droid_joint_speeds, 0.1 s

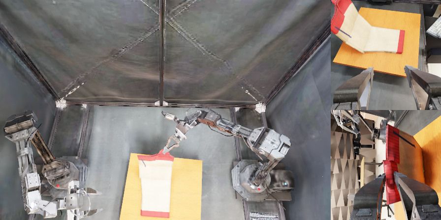R joints -37 8 18 81 74 -37, 78 -20 255, -66 71 -26, 34 -3 -94, 10. L joints -66 -32 35 54 78 -84, -137 224 298, 14 -80 -58, -99 -16 -1, 50. Camera -214 -6 1243, 44 -1 -90, 1 -100 2

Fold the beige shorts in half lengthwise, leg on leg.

[-0.03, 0.01, 0.00, -0.01, 0.02, -0.01, 1.00, 0.00, 0.00, 0.00, 0.00, 0.00, 0.00, 0.20]
